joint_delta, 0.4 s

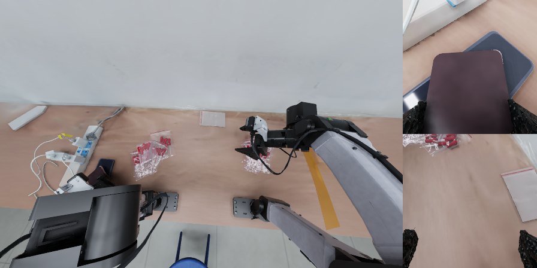R joints -9 76 56 -62 -51 -80, 248 -123 162, 20 76 -62, 97 -26 -1, 93. L joints 102 69 15 1 39 38, 57 478 35, 53 59 -62, 76 -65 2, 69. Camera 71 16 573, 42 4 -91, 7 -100 -1

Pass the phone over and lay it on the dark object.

R500500500500500500501 L485549487579493489490
